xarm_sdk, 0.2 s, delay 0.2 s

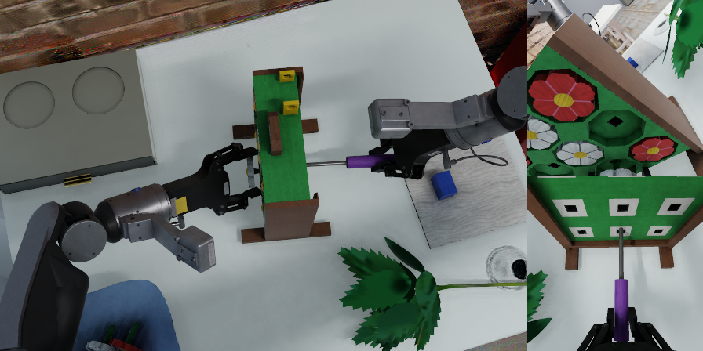R 399 -232 75, 13 55 -83, 98 -22 1, 17. L 436 -46 60, 16 -92 -36, -69 15 -71, 58. Camera 157 14 980, 28 -8 -96, -28 -96 0
right.set_servo_cartesian([399.3, -231.8, 74.7, 179.6, -34.1, 77.7])
right.set_gripper_position(204)
left.set_servo_cartesian([436.2, -45.6, 59.6, -116.8, -37.8, -152.8])
left.set_gripper_position(700)

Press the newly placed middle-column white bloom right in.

right.set_servo_cartesian([399.4, -231.4, 74.8, 179.6, -34.1, 77.8])
right.set_gripper_position(0)
left.set_servo_cartesian([440.9, -20.8, 61.2, -116.3, -38.1, -153.2])
left.set_gripper_position(697)
